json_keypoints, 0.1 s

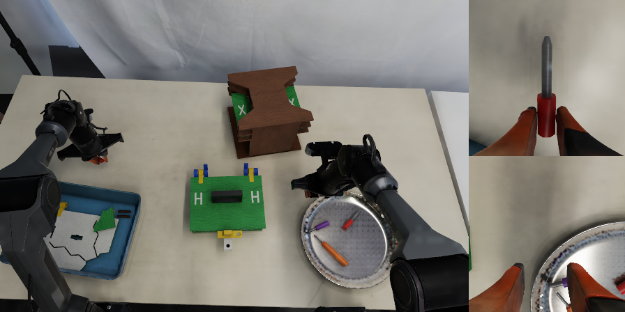R 311 -224 119, 9 12 -99, 12 -99 -11, 34. L 412 359 58, 1 0 -100, 39 -92 0, 12. Camera 7 -12 878, 46 -1 -89, 3 -100 2
{"right": {"points": [300.1, -238.2, 237.8, 308.3, -197.3, 122.0, 314.6, -251.1, 116.3]}, "left": {"points": [411.3, 358.5, 178.0, 418.5, 343.7, 58.0, 405.7, 373.4, 58.0]}}

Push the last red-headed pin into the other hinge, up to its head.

{"right": {"points": [292.0, -263.2, 226.4, 305.3, -226.0, 109.7, 300.0, -281.2, 104.8]}, "left": {"points": [411.2, 358.3, 177.9, 415.9, 349.2, 57.9, 408.0, 367.6, 57.9]}}
